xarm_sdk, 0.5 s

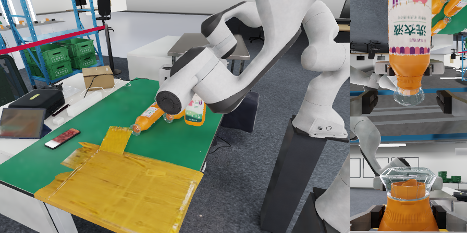R 506 -3 380, 0 100 0, 100 0 0, 62. L 503 59 403, -1 -100 0, 100 -1 0, 78. Camera 350 775 639, 26 -82 -51, -95 -30 0
right.set_servo_cartesian([506.5, -2.8, 380.3, -49.9, -89.7, -40.0])
right.set_gripper_position(676)
left.set_servo_cartesian([503.3, 58.5, 403.0, -61.0, 89.8, -151.3])
left.set_gripper_position(850)

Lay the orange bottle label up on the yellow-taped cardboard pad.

right.set_servo_cartesian([504.3, -2.4, 379.0, -69.0, -89.6, -20.8])
right.set_gripper_position(231)
left.set_servo_cartesian([503.7, 43.2, 403.8, -80.5, 89.9, -170.8])
